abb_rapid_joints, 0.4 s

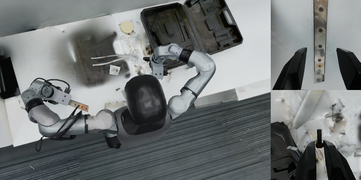R joints -102 -70 95 -9 -7 -33 66, 238 -140 104, -3 -1 -100, 16 99 -2, 10. L joints -96 103 -116 23 -9 -57 -59, 163 325 82, -13 -18 -98, -84 54 1, 42. Camera 0 133 1023, 14 -17 -97, -20 -97 14
T_ROB_R: MoveAbsJ [-101.7,-69.7,95.1,-9.4,-7.0,-33.3,65.8], vmax, fine, tool0;
T_ROB_R: g_MoveTo 10.0;
T_ROB_L: MoveAbsJ [-95.5,102.9,-116.2,23.1,-8.8,-57.3,-59.4], vmax, fine, tool0;
T_ROB_L: g_MoveTo 41.9;

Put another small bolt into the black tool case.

T_ROB_R: MoveAbsJ [-99.3,-73.9,96.4,9.9,-6.7,-45.4,62.3], vmax, fine, tool0;
T_ROB_R: g_MoveTo 0.0;
T_ROB_L: g_MoveTo 42.2;
